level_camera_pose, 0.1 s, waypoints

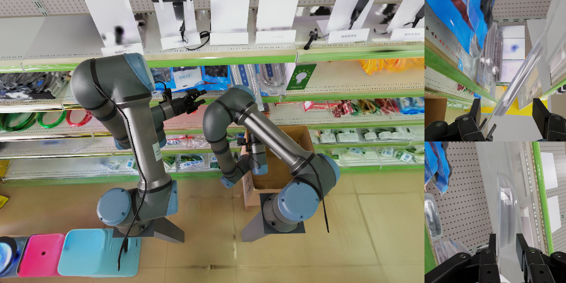R 179 884 639, -12 -50 86, 19 -86 -47, 24. L -57 823 670, 84 15 53, 13 -99 8, 58. Camera 953, -2 89 46, 100 2 0
R545721410488450586519414453024 L486706418584515553513401508058

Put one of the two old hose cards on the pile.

R548718411488455589517411457000 L486706418584515553513401508057
